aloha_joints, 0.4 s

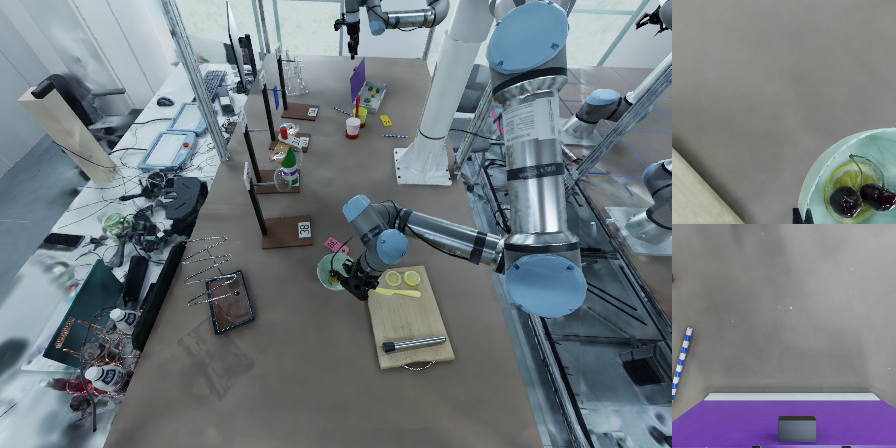R joints 75 -106 124 -102 136 32, 348 -652 241, -12 3 -99, -29 -96 0, 55. L joints -58 -80 -111 53 122 68, 343 691 122, 24 -15 -96, 82 -49 28, 3. Camera 403 1107 996, 1 -59 -80, -100 -4 2
[-1.020, -1.395, -1.939, 0.926, 2.132, 1.195, 0.03, 1.317, -1.846, 2.165, -1.775, 2.376, 0.557, 0.62]

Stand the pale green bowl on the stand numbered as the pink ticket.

[-1.015, -1.451, -1.905, 0.943, 2.129, 1.192, 0.00, 1.317, -1.846, 2.165, -1.775, 2.376, 0.557, 0.62]
